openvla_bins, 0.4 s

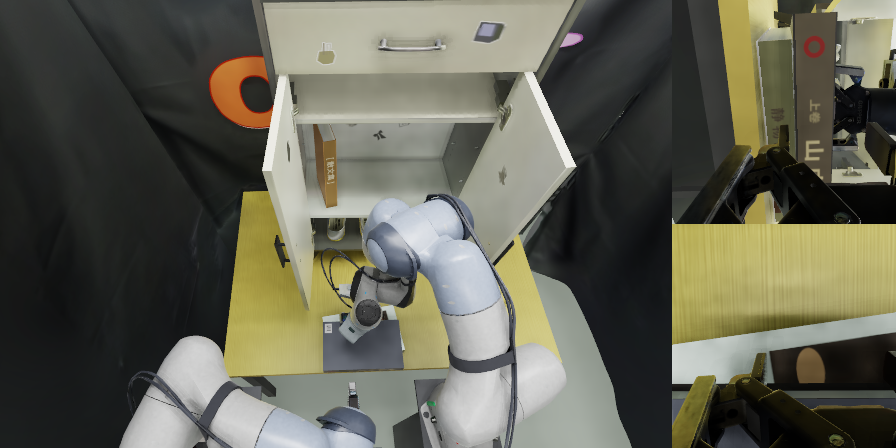R 88 332 1313, 1 28 96, 100 -4 0, 88. L 51 519 1186, -6 -85 53, -2 -53 -85, 61. Camera 1343, -2 -53 -85

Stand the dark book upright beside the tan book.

128 129 128 128 128 128 253 128 128 128 128 128 128 178
